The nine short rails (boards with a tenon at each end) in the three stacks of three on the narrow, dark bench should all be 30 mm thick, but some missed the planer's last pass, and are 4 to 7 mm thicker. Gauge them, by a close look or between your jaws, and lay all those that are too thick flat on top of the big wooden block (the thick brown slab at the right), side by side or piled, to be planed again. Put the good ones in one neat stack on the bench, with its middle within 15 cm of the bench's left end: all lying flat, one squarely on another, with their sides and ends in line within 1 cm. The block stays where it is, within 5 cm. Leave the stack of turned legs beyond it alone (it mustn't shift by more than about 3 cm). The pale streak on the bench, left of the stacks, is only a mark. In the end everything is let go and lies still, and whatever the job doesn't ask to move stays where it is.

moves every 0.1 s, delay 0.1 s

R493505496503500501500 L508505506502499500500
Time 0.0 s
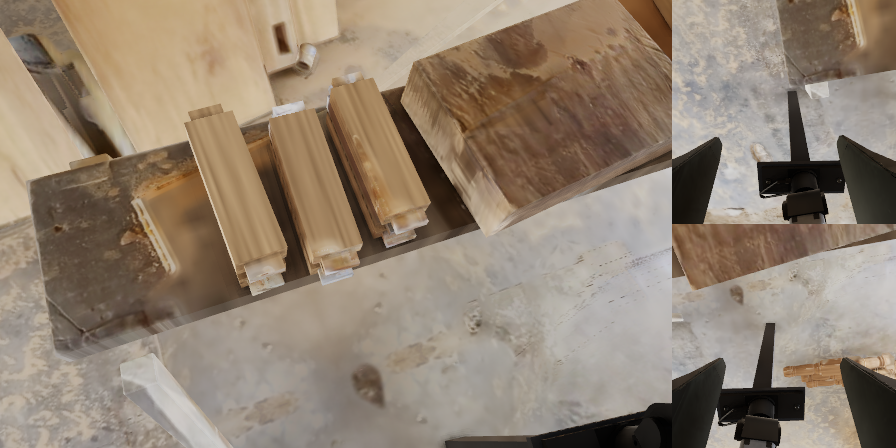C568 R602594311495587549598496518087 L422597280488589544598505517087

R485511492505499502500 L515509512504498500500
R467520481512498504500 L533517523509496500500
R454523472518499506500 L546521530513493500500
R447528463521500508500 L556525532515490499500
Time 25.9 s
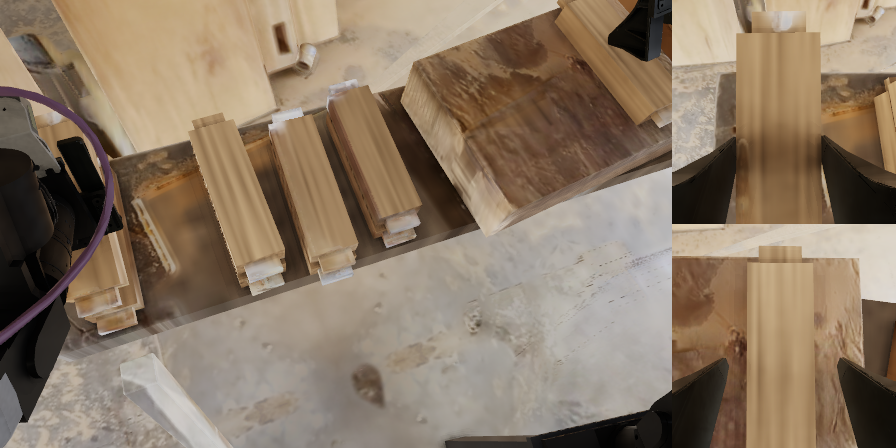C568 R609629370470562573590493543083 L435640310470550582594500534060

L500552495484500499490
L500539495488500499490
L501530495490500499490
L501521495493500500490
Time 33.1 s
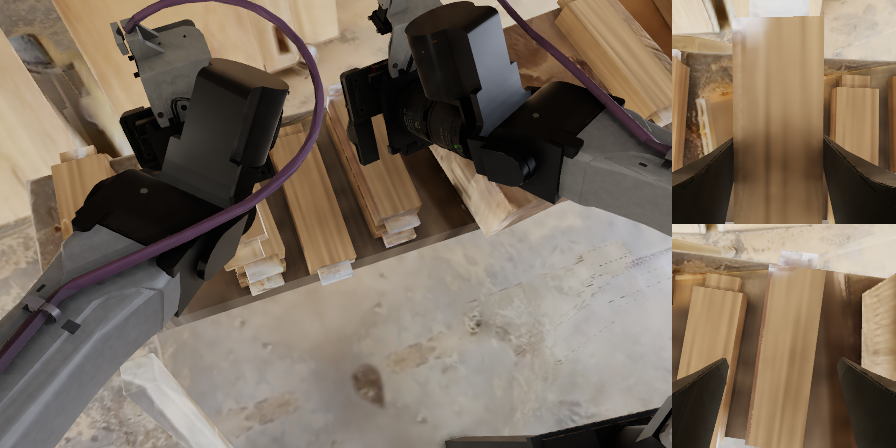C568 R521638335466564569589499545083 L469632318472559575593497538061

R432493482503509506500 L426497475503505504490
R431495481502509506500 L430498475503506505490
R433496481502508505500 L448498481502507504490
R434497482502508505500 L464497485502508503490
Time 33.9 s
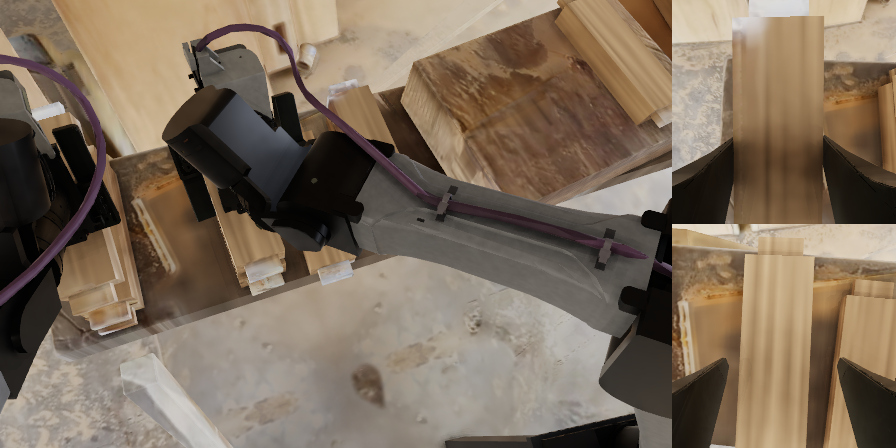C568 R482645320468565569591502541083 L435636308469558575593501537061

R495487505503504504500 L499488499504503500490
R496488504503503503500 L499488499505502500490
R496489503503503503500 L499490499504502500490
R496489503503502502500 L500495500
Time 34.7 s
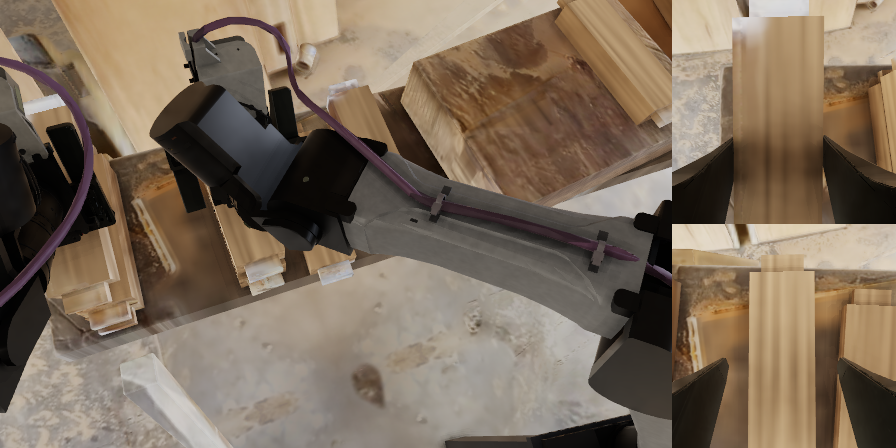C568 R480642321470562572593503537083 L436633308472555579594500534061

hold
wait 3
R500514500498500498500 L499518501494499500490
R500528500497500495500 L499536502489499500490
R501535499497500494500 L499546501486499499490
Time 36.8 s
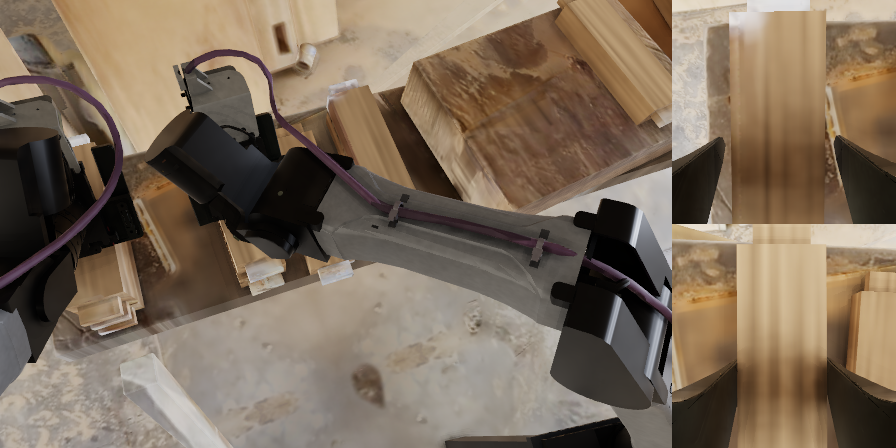C568 R480654321474567570593498536060 L436651308473569567594505533082

R502503499499500499486
R503494500500499500490 L500488501504500501500
R504484500501499501490 L500477501507500501500
R517465505502499503490 L500456501512499501500
R528446509504499506490 L500438501517499501500
R545434516505498507490 L513442506515499501500
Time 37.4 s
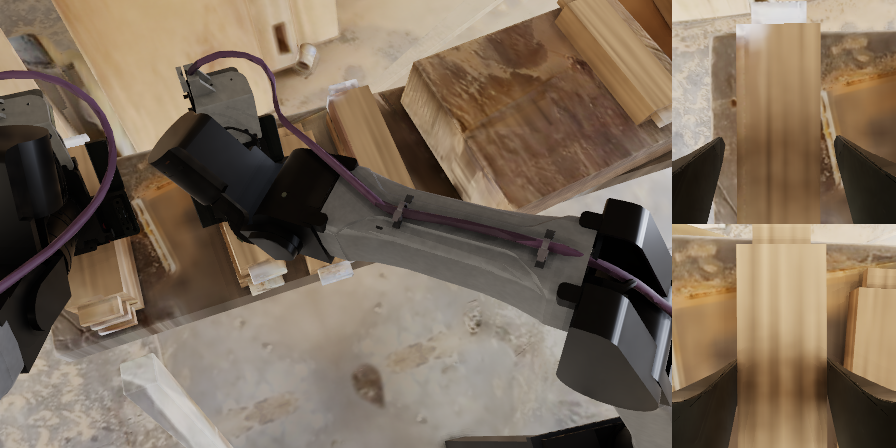C568 R482654320474568569593497537061 L436644308473565571594504533082

R555423527508499509490 L525453511512499500500
R563423532509499509490 L548477518505499499500
R567431532509498508490 L563493522502498498500
R569446529508497505490 L571503527500496497500
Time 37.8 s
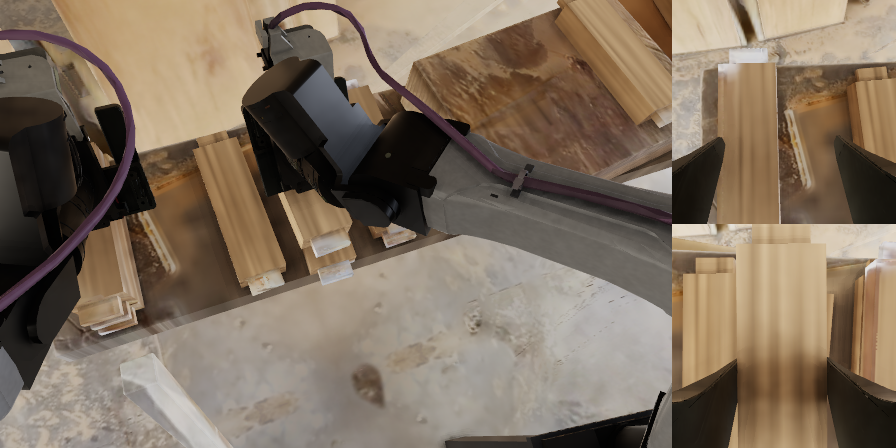C568 R504639329472564571593500537061 L449631314476556579596501529082

R569457526507496502490 L569508527499493497500
R568463525507495501490 L568506528500492497500
R568464525508494502490 L569504529502492496500
R568464525508494502490 L570504529502492496500
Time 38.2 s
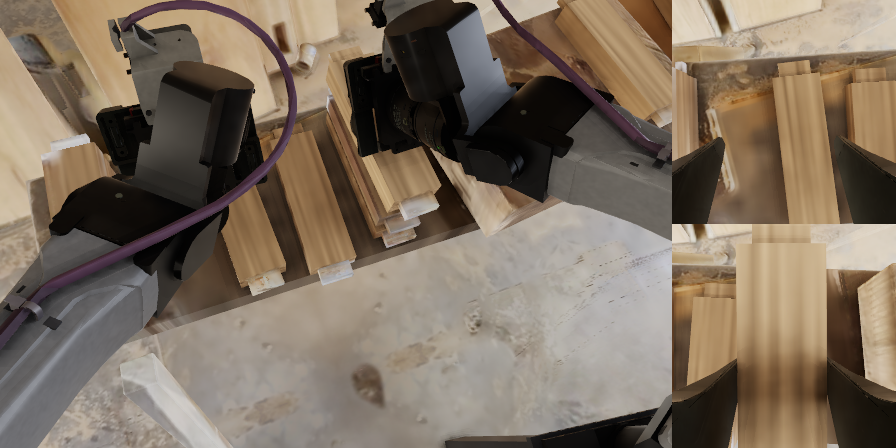C568 R526636337473564572593499536061 L472635322477561576596501529082

R568465525508493501490 L571505529502493496500
R566466524508493501490 L572505529502493496500
R565468524509492501490 L572505529502493496500
R564470524509492501490 L571506529502494496500
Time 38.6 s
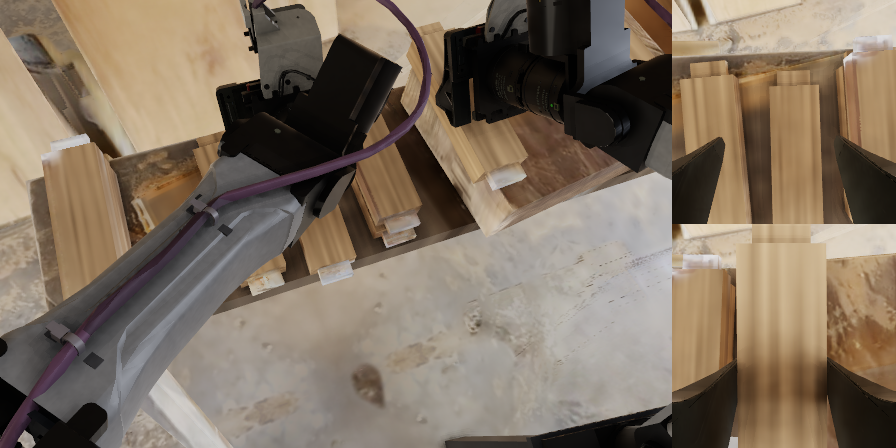C568 R552633346474564572593497536061 L496638331476563574595500530082

R564470524509491500490 L570509528502494496500
R560472522509491500490 L553512520501495497500
R557472522508490500490 L538514514501495498500
R541474518508490500490 L519509506502496499500
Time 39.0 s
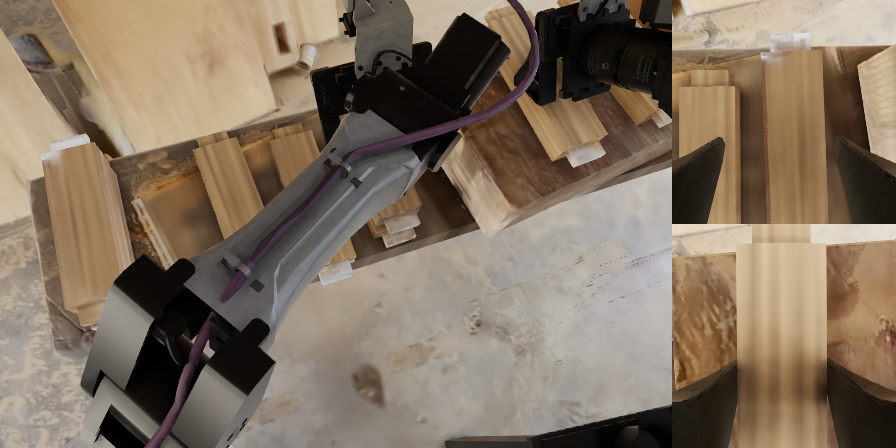C568 R580633354474564572593496537061 L519643340476566571595500533082

R526475519508491500490 L510503503503496499500
R508475516508492501490 L505499499502497500500
R498475512507493501490 L505499499
R495474509507495502490 L504503498
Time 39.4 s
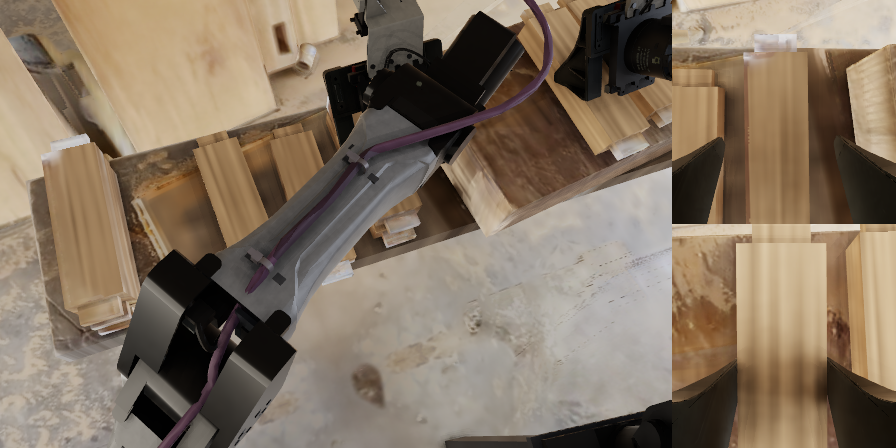C568 R588633356472564571591495541061 L520643341475565572594498534082

R496472510508496501490 L504505497
R498473510508497501490 L503505497
R498473510508498501490 L502502498
R499477508506499501490
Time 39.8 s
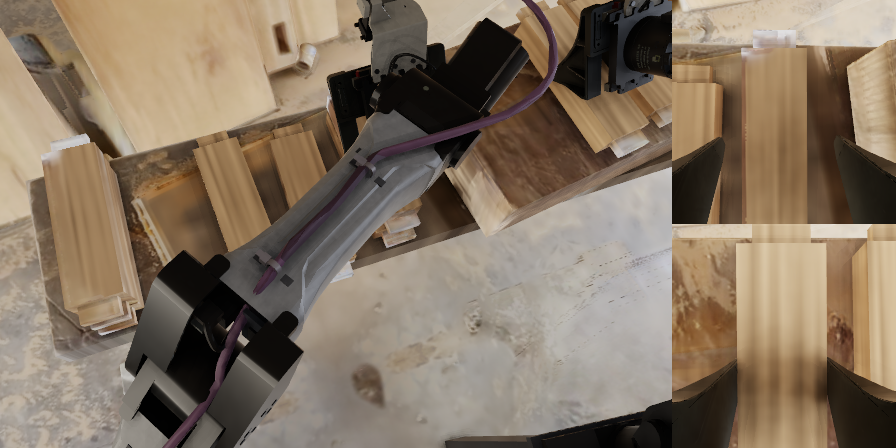C568 R587632357469563571590495543061 L521644340474565571594498535082

R500484505504499501490
R501490502503500501490
R501494500
R500496499
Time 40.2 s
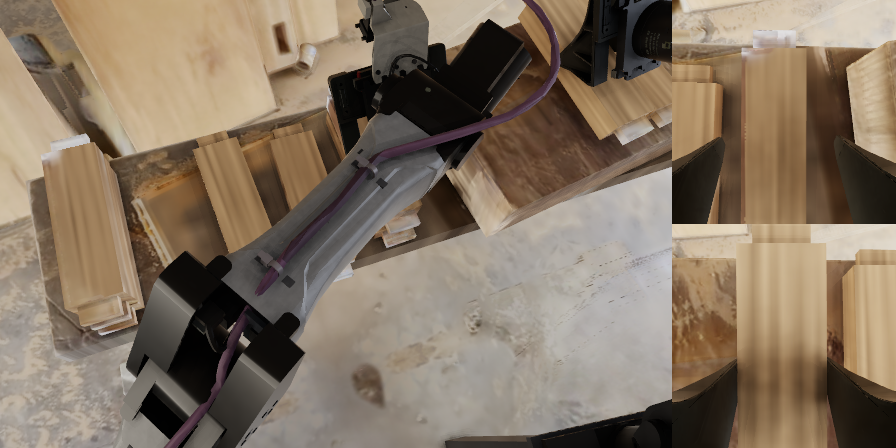C568 R587628359468560573590494544061 L521644340473564572593498536082

R500496499
R500497499
R500497499
R500497499
R500497498
R500498499
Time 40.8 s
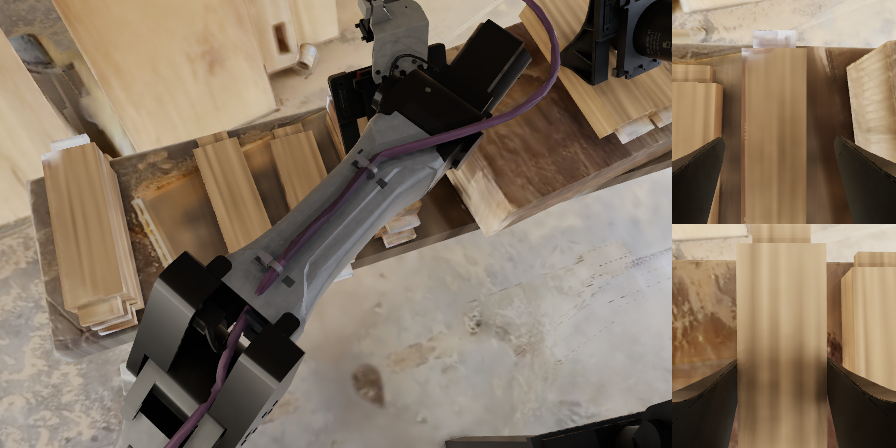C568 R587628359468559574590494544061 L521644340473564572593498536082

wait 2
R500502499
R500502499
R500502499
R500502499
R500502499
R500502499
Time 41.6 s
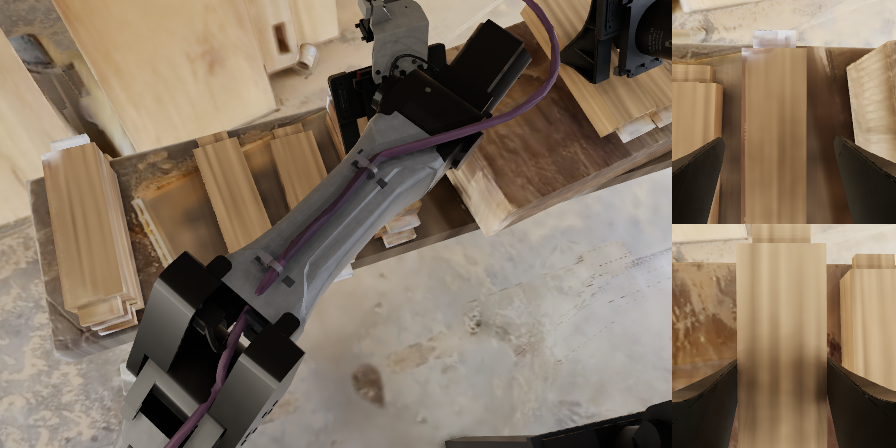C568 R587627359468559574590494544061 L521644340473564572593498536082

R500518501496500499490 L500514500498501502500
R500534503492500499490 L500528499496501503500
R500543503489500499490 L499537499494500504500
R500552503487500499490 L498543497493500506500
R500548502488500499490 L498537497494500505500
R500538500490500499490 L498525498496500503500
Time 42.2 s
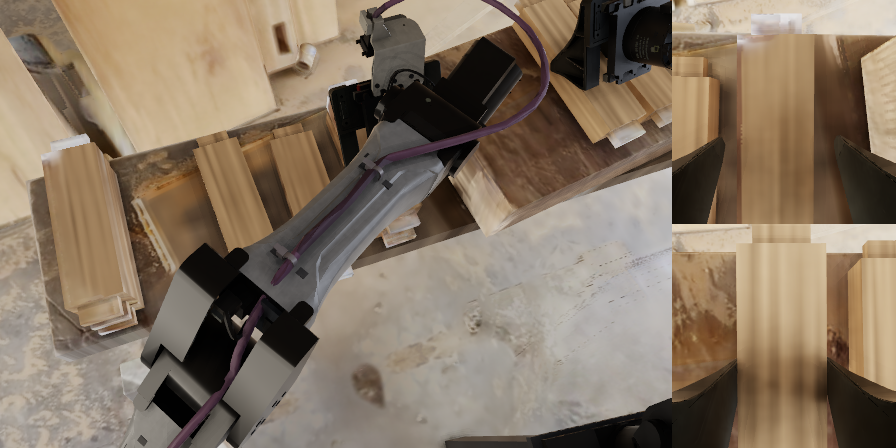C568 R587633360468563571590497544061 L521653340471567569593503536082

R500528499493500499490 L499512498
R500524499494500499490 L499508498
R500523499494500499490 L499508498
R500523499494500499490 L499508498
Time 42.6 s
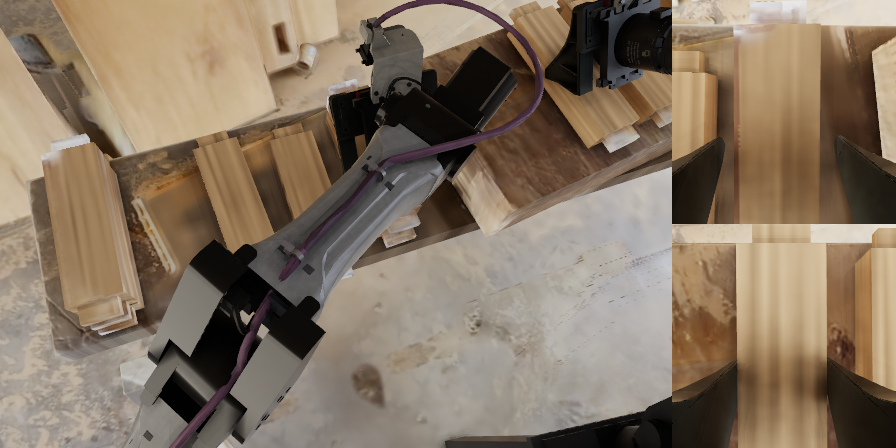C568 R587636360468564569590497544061 L521655340470567568593505536082

R500522499494500499490 L499508498
R500523499494500499490 L499508498
R500519499495500499523 L499508498498501501463
R501511499497500499523 L499508498498501501463
R501505499498500499517 L499508498499500501479
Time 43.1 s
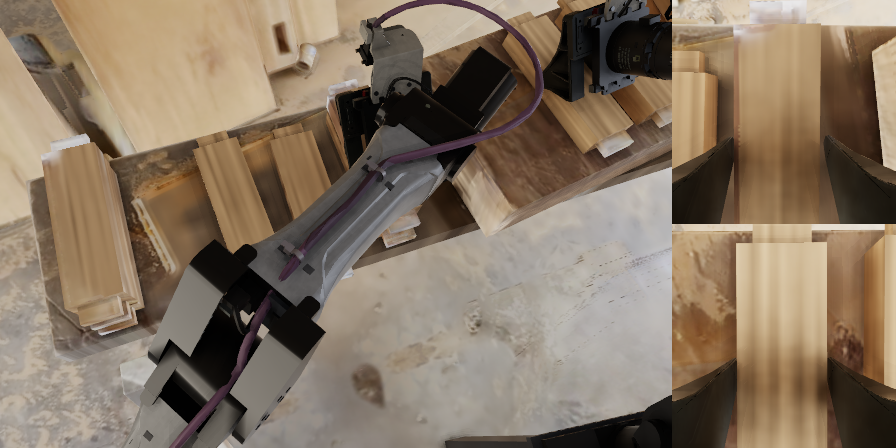C568 R587640360468567567590499544073 L521655340470567568593505536064

R501505499 L499508498499500501486
R501505499 L499508498498500501486
R501503500 L499507498498500501486
R501491499502500500500 L498497498500500500490
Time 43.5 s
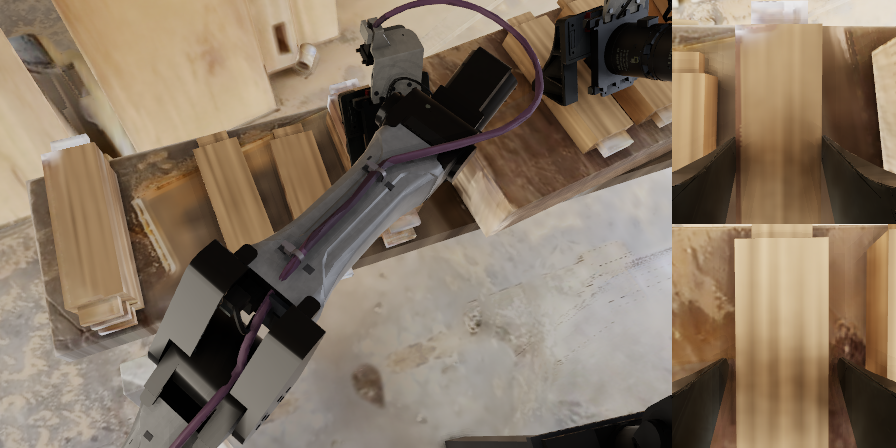C568 R587641359468568566590499544082 L521655340470567568593505536061

R500481499504500500500 L497486498501500499490
R495458496509500500500 L485465493504500498490
R491435493514500501500 L473444488506501496490
R479430490517500502500 L454431481508501496490
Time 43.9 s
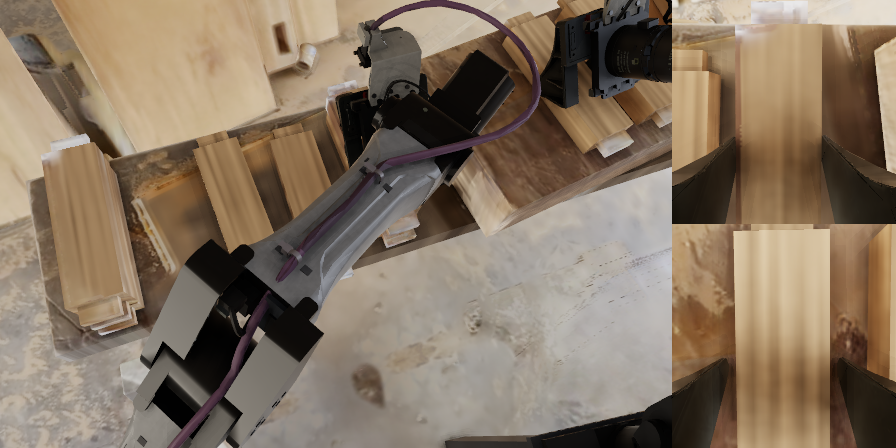C568 R587640358469568566590499543082 L519655338470567568593506535061

R464438486515500503500 L442418481512501495490
R447468480509501503500 L429415481514500495490
R438494475503503503500 L423420480514499497490
R435511470499505503500 L422436476512500499490
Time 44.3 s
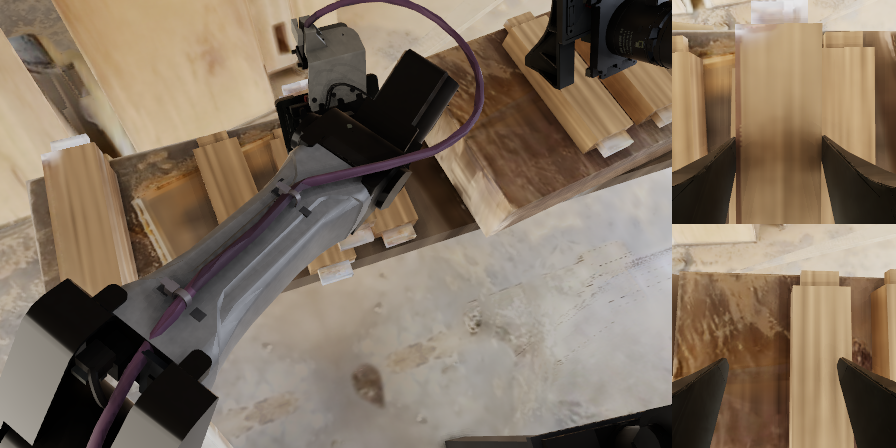C568 R570625354465558574588493547082 L498640329472564572593500536061

R437515469497507503500 L423450473510501500490
R439512471498508504500 L424458471509502501490
R439513473499509504500 L425460471509503502490
R439519473498509504500 L426460472509504502490
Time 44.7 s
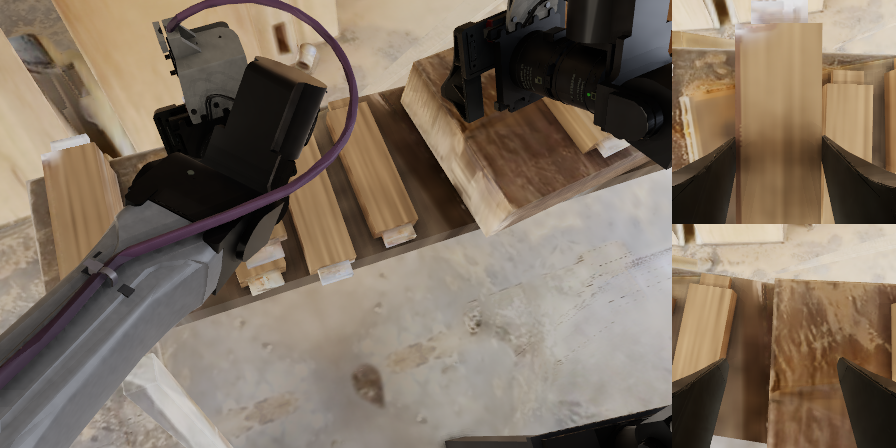C568 R548628346463558573588496547082 L474635320470561574593500537061

R439526473496509503500 L427462472509504502490
R439526475496509502500 L430466473508505502490
R437518478498509503500 L433469474507506502490
R433508481500509505500 L450474481506507502490
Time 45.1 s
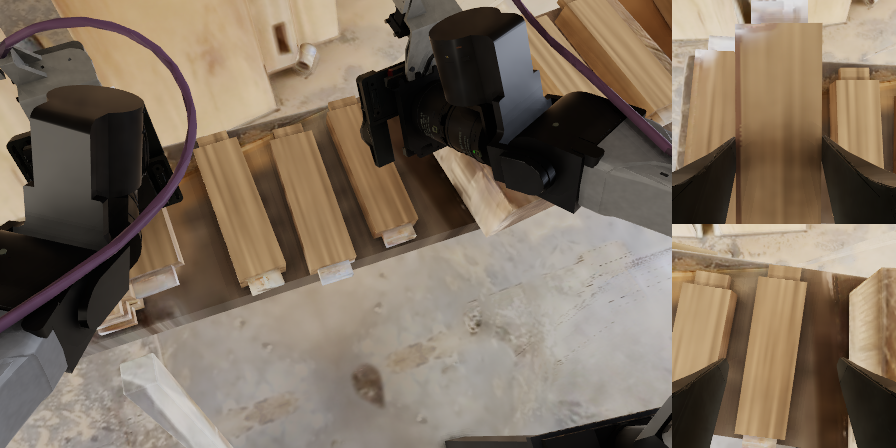C568 R525639335465562570589498546082 L447631310468558575592500540061

R432503482501509507500 L467478489506507502490
R432505481501509506500 L488479497506508501490
R432508480500509506500 L498478501507507501490
R434509480500508505500 L501474502508505500490
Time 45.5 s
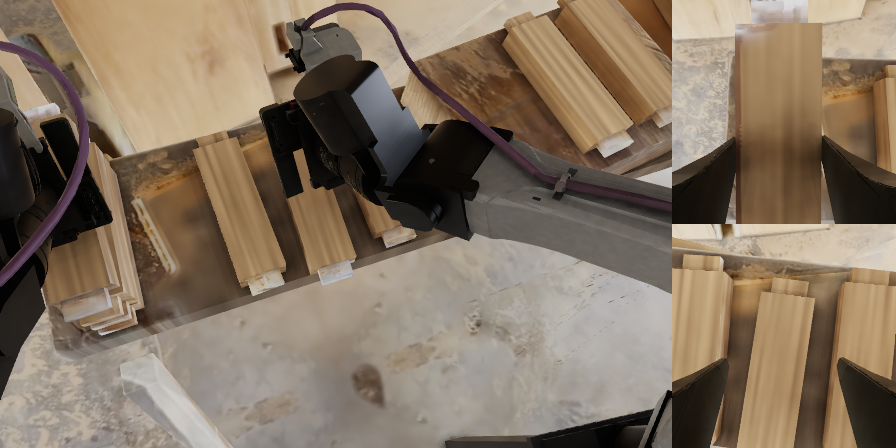C568 R498645326466563570590500543082 L436631306470560574593502536061

R436509481500508506500 L500473502508503500490
R453508488501507505500 L499473502509502500490
R468509493501506504500 L498472502509501501490
R486503499501506502500 L498476502508500501490
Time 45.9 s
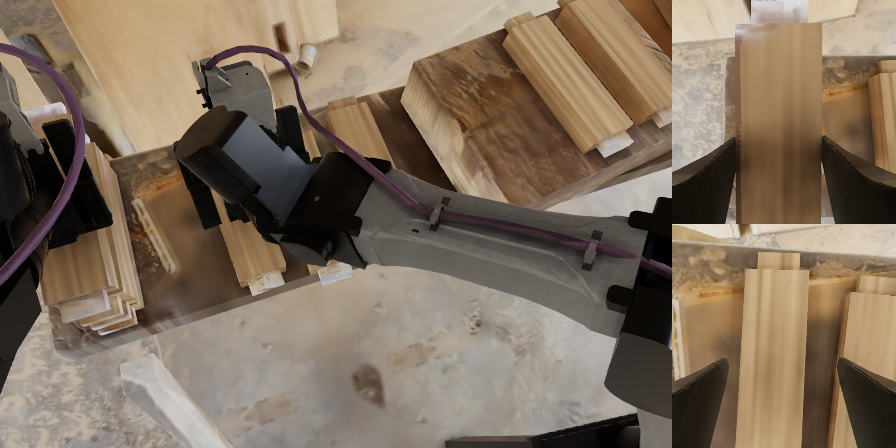C568 R482651320467563570591502541082 L436630306472558576594501534061

R493497503501505502500 L499485503505500501490
R495492503502504503500 L499492503
R495491502502502503500 L499494503
R496493501502502503500 L499494503
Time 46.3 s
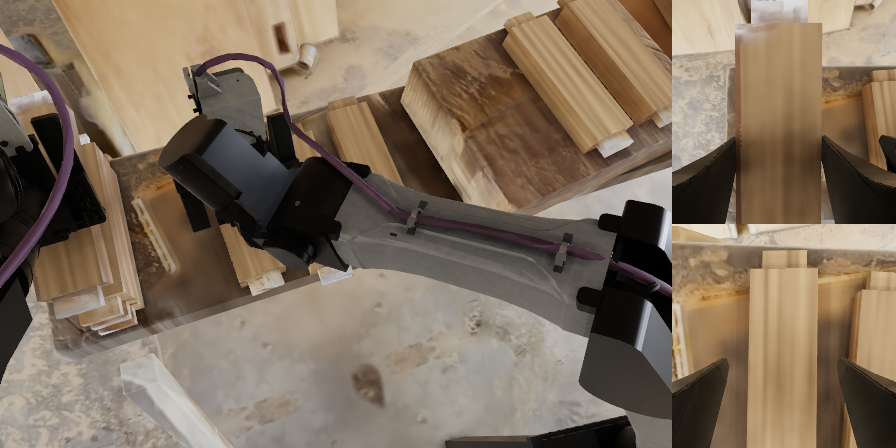C568 R480652320469564571592502538082 L436626306472555579594500534061

R496493501502502503500 L500494503
R496494500 L500494503
R496495500 L500495502
R497496500 L500496502
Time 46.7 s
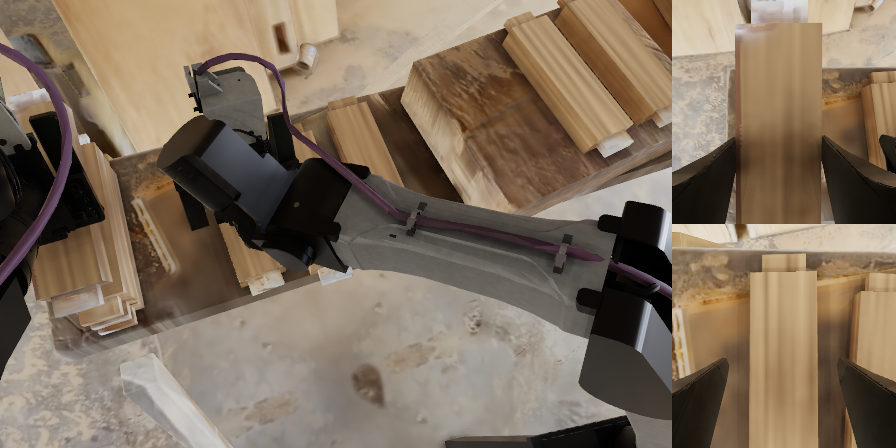C568 R480652320470563572593503537082 L436626306472554579594500534061

R498497500
hold
hold
hold
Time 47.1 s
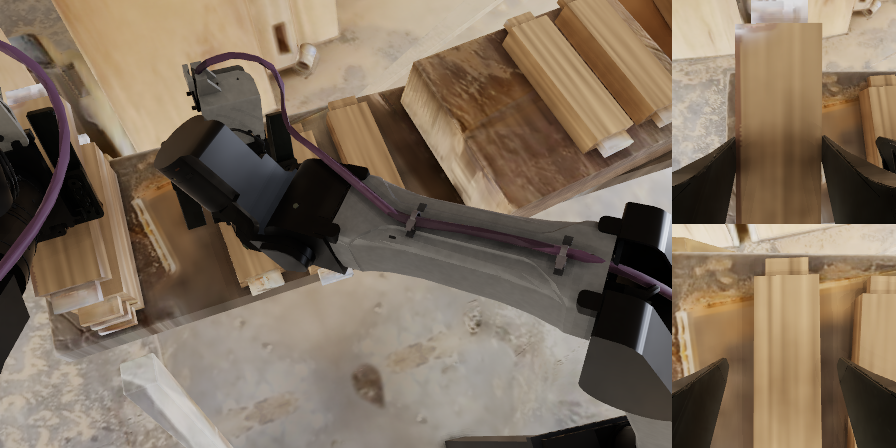C568 R479651320469562573593504536082 L436625307472553580594500534061

hold
R501513499498499497500
R502526499497499495500
R503535499497499493500 L500518502494500499490
R505540498496499492500 L500536505488500499490
R505531498497499494500 L500546505485500499490
R504522498498499495500 L500548502485500499490
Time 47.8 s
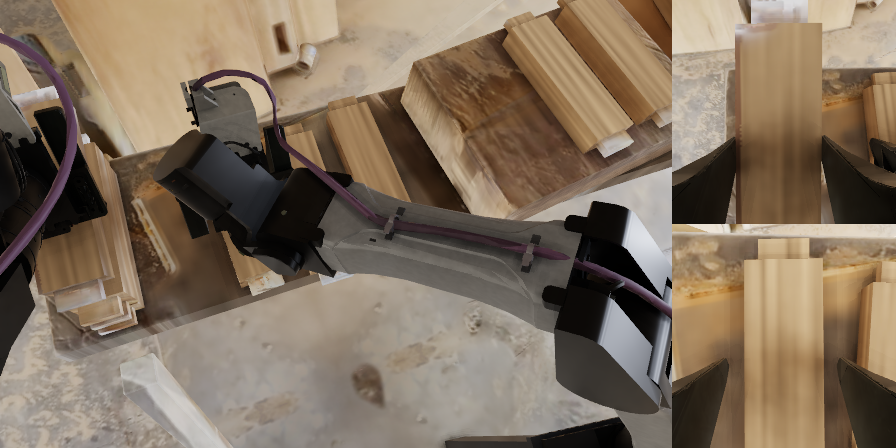C568 R480660320473565571593499536082 L436632308472560575594502534061

R503513498498499497500 L500535499489500499490
R503511498498499497500 L500526498492500499490
R503510498499499497500 L500518498494500499490
R502509498 L500514497496500499490
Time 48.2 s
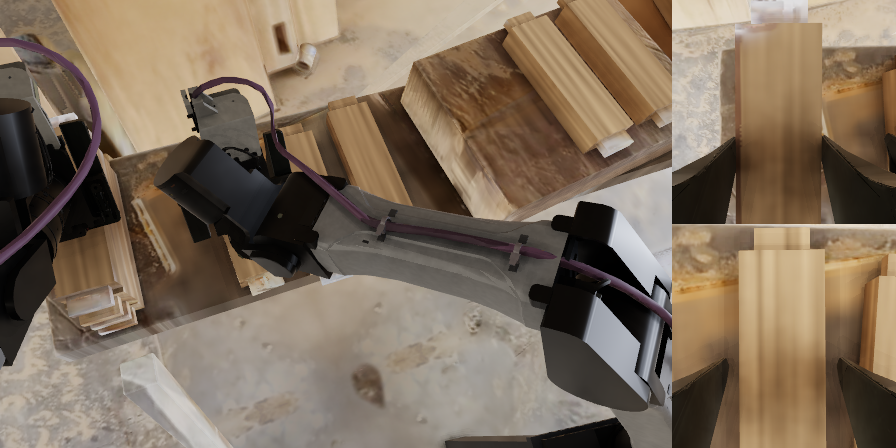C568 R480661320474566571593499536082 L436638309472565570594504533061

R503509499 L500511497497500499490
R503509499 L500510497497500499490
R503507499499499498464 L500509497497500499490
R502505499499499498464 L500509497497500499490
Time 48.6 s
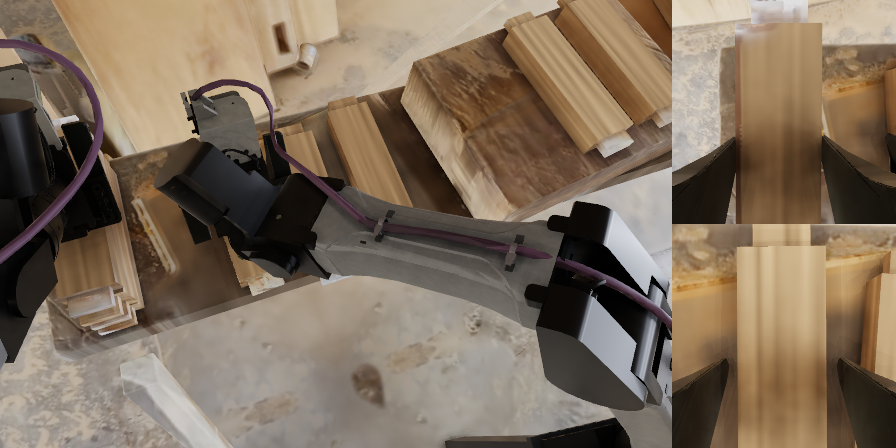C568 R480663320474566570593498536075 L436639309472566570594504533061

R502503499499500499479 L500509497497500500490
R502503499499500499486 L500508497
R502503499499500499486 L500506497
R502503499499500499486 L500505497
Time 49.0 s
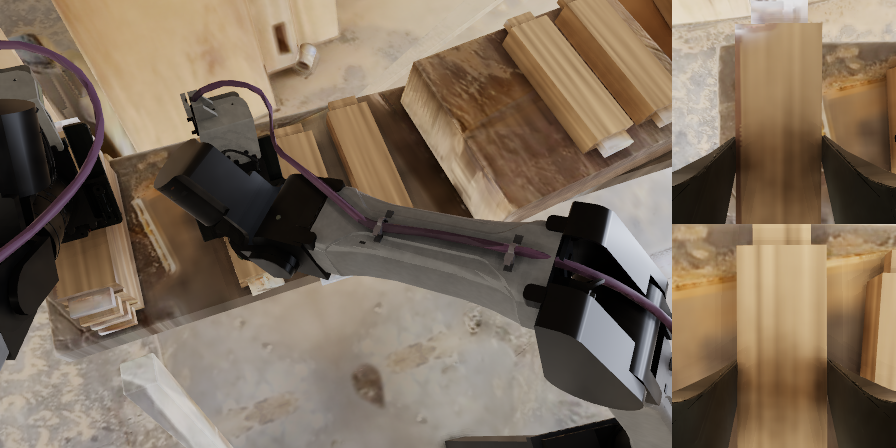C568 R480663320474566570593498536060 L436640309472567569594505533061

R502503499 L500505497498500500523
R502503499 L500505497498500500523
R501503499 L500505498498500500517
R501503499 L500505498
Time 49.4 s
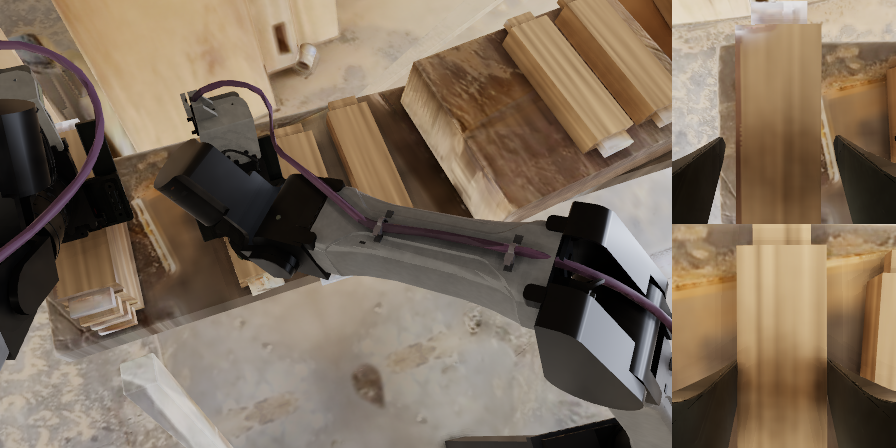C568 R480663320474566570593498536060 L436640309472567569594505533082

R501502500 L500504498
R501503500 L500503498
R500493500500500501490 L500502498
R500482500501500502490 L500502499
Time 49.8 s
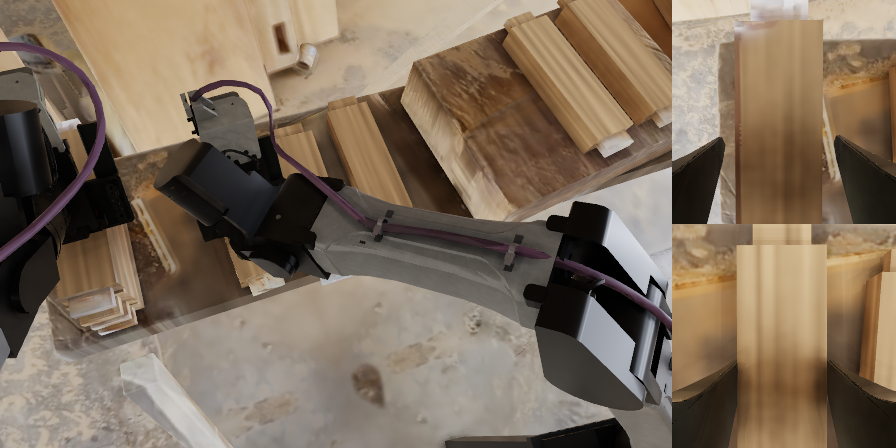C568 R480663320474567570593498536060 L436641309472567569594505533082

R501458502503500506490 L501492498502500500500
R503433505504500510490 L501483497505500500500
R515418510506499511490 L505461497511500500500
R522405516509499514490 L509440497517500501500
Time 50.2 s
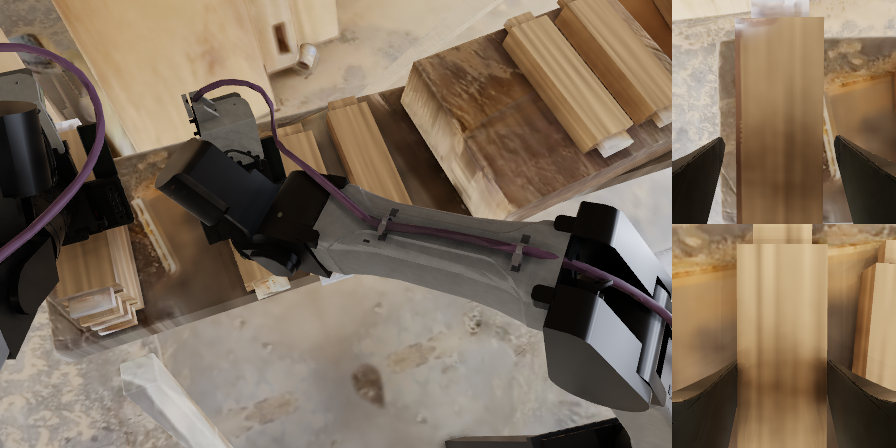C568 R483660318475569568592496538060 L436639308472566569594505533082

R543409525510500513490 L520444502517500500500
R559423532510500511490 L530454509515499500500
R572441533509499507490 L546481516509499498500
R575451530509498504490 L555499520505498497500
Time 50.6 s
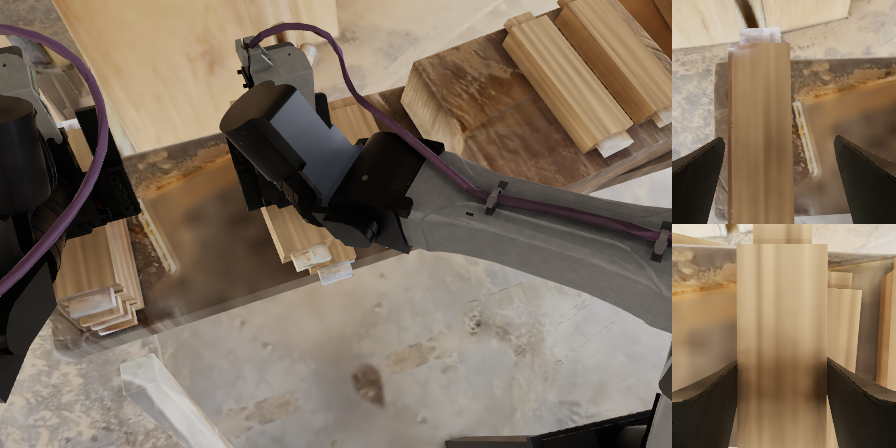C568 R500644326470564571593501538060 L445627308474557578595501531082

R574454527508497503490 L561512524503496497500
R571451525509495504490 L563516525502495496500
R570449526510495505490 L563513527503494496500
R570449525511494504490 L564511528505494495500
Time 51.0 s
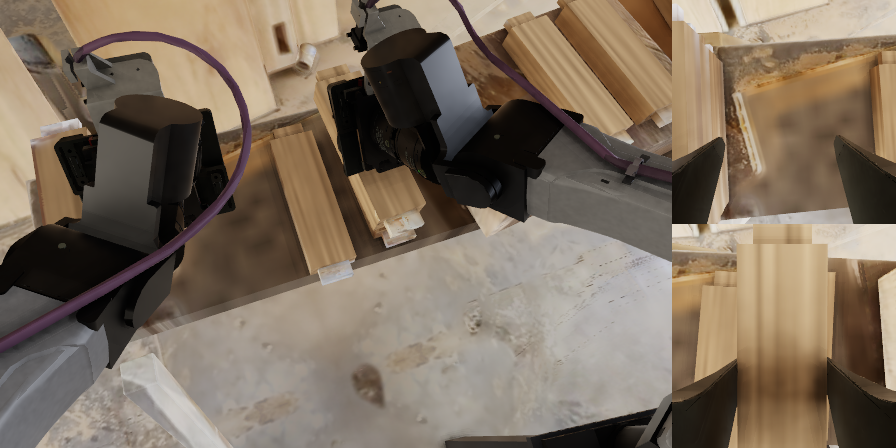C568 R526639334472564571593499538060 L467637314477562575596501528082

R570452524511494504490 L566511529505494495500
R569454523511493503490 L567513528504494495500
R566457522511493503490 L565514527504494495500
R563458520510492502490 L562515524503495495500
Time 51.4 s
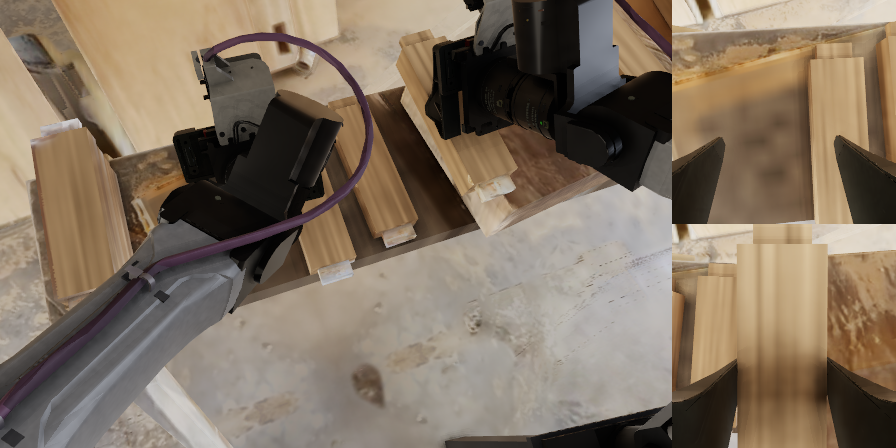C568 R552632344472562574593497537060 L489646322478563574596499529082

R546469513508492502490 L545514517502495497500
R529477509507492502490 L531511512502496498500
R510476504508493502490 L515503508503496498500
R500476500507494503490 L509495506504497499500
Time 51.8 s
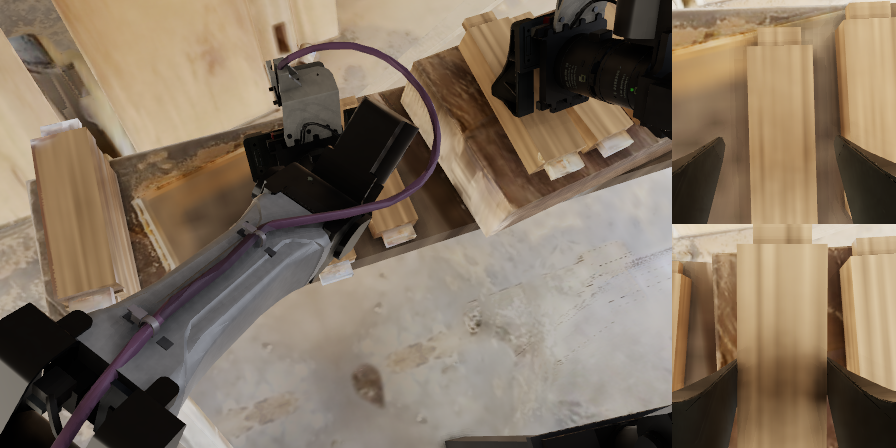C568 R566631348470563572591497540060 L500653325477565572595499531082

R497476499507496503490 L507491505504497499500
R499476501508497503490 L507491504504498499500
R500475502508498503490 L507493503504499499500
R500475502508499503490 L506494502503499500500
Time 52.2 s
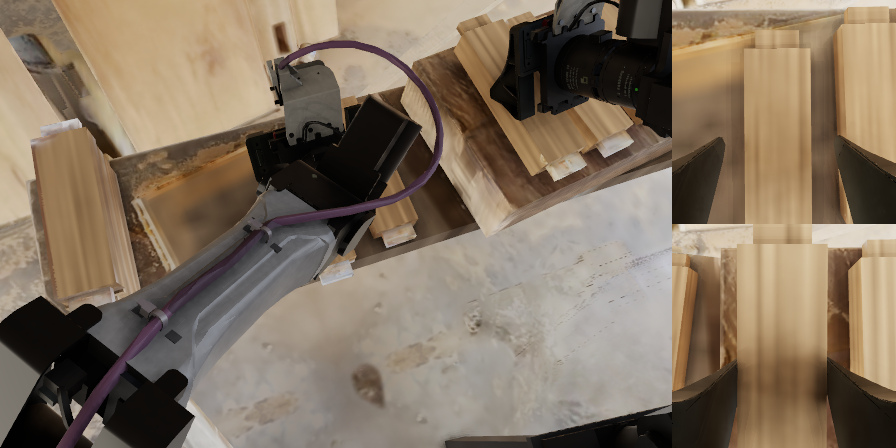C568 R565631347468563571590497544060 L500653326477565573595498532082

R501476502507500503490 L506495502
R501480501506500502490 L504495503
R501488501504500501490 L501498502
R501496501
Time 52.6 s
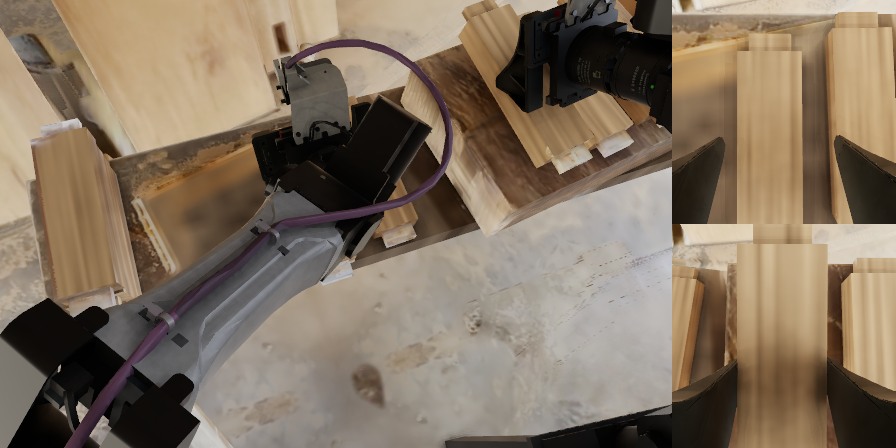C568 R565626348466558574590496544060 L502651327476563574595497532082

hold
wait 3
R499518501495500499490 L499513499497500501500
R499534503491500497490 L499527498495500503500
R498544504489500497490 L497535496493500504500
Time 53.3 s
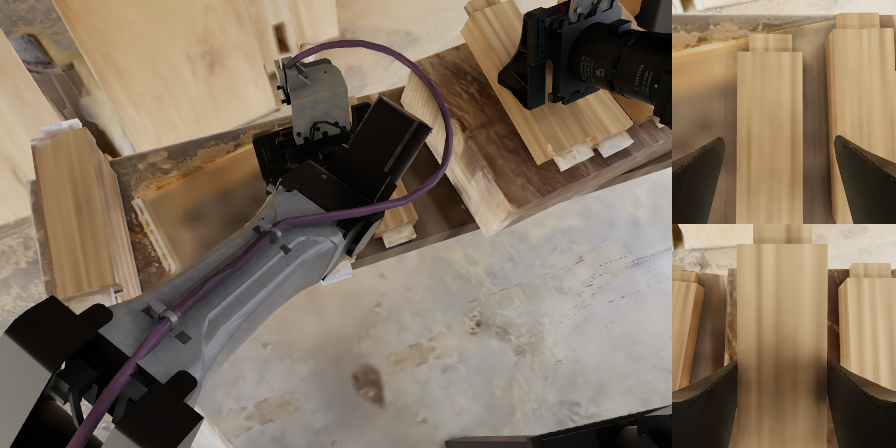C568 R565626348466557575590496544060 L502653327476563573594498533082

R498551504487500496490 L497535495493500505500
R499542502489500497490 L497524496495500503500
R499533501492500497490 L498516497497500502500
R500523500494500498490 L499508498
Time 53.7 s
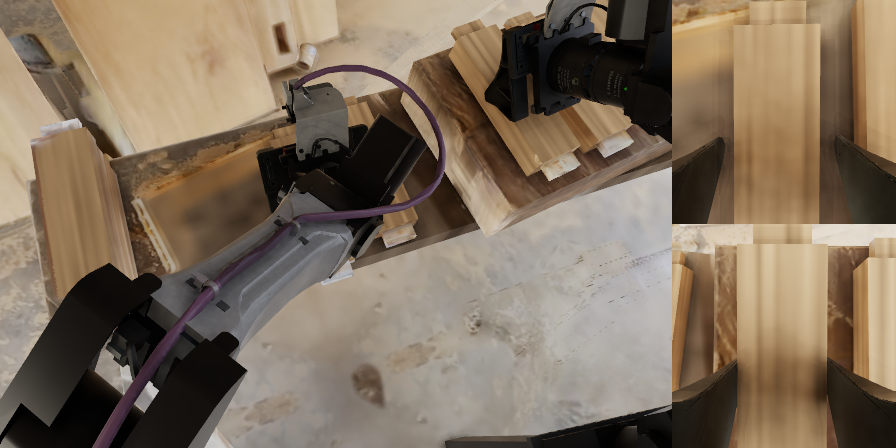C568 R565636349467565569590498544060 L501663325472567569594506533082

R500519500495500498490 L499504499
R500517500496500499490 L499503499
R500517500496500499490 L499503499
R500517500496500499490 L499503499
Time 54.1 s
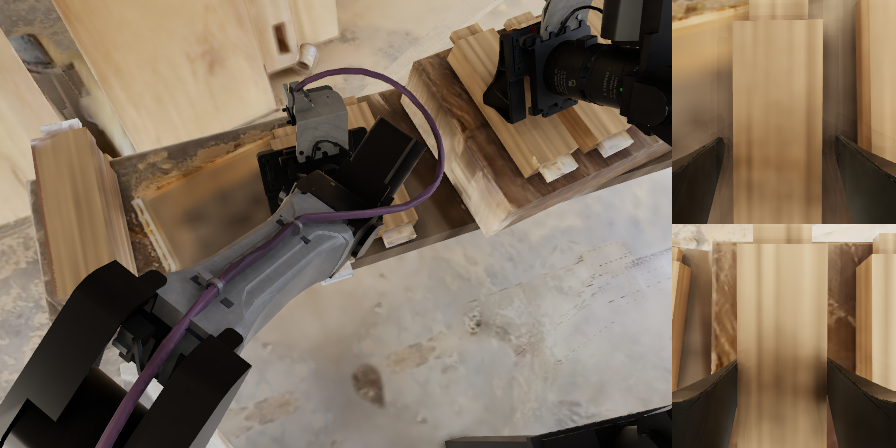C568 R565637349468565569590498544060 L501664325472567568594506533082

R500518499495500499490 L499503498
R500515499496500499523 L499503498499500500463
R500509499497500499523 L499503498499500500463
R500505499498501499518 L499503498499500500480
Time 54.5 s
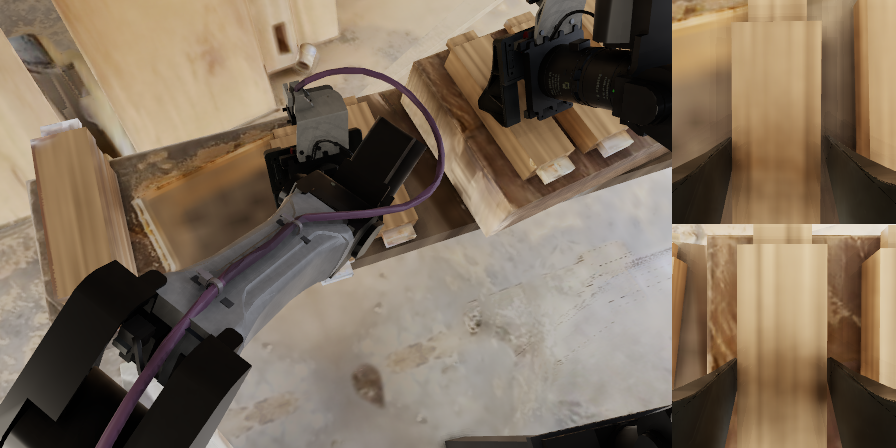C568 R565639349468567567589498545073 L501664326472567569594506533064

R500505499 L499503498499500500486
R500504499 L499503498499500500486
R500503499 L499503498499500500486
L499503498
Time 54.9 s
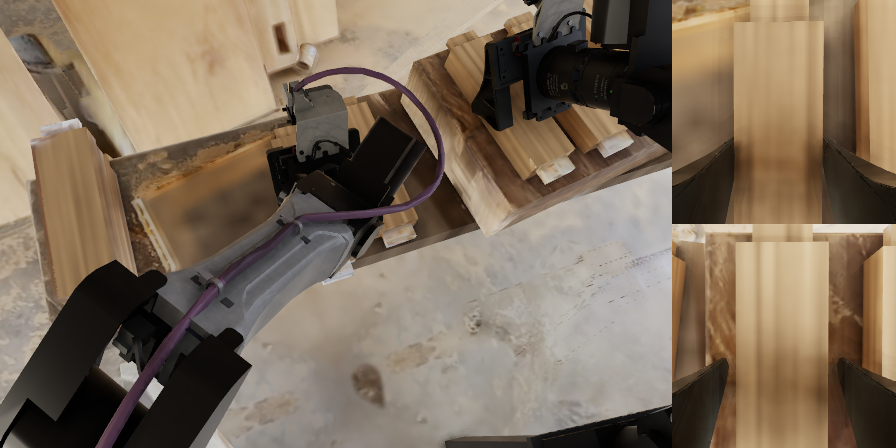C568 R565640349468568566589498545083 L501664326472567569594506533061

R501491499502500501500 L498493498500500499490
R502481498505500502500 L498483499502500498490
R508467492508500503500 L488461496506500497490
R515453487511500503500 L478439494509500495490
R527447479512500504500 L464422491512501495490
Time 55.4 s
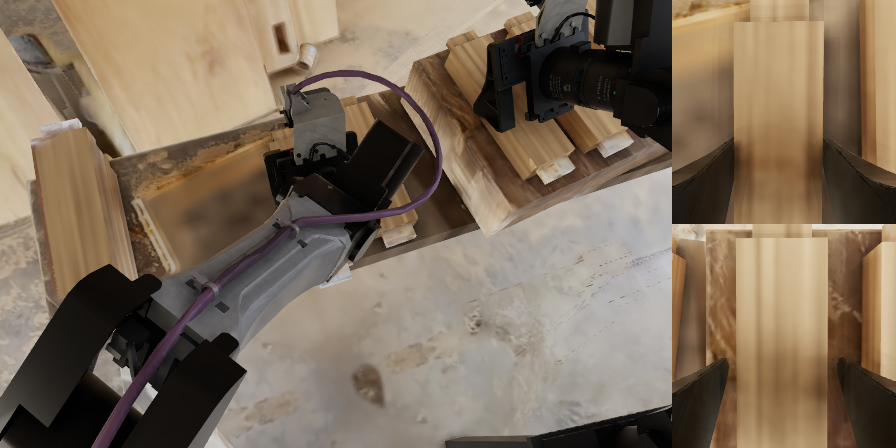C568 R566638348468567568590498544083 L499663323472568568594506533061

R534452473511499503500 L451411493514500495490
R531469472507498502500 L438417490513500497490
R523481476504497501500 L434430485511500500490
R511490484502496501500 L432443481509502502490
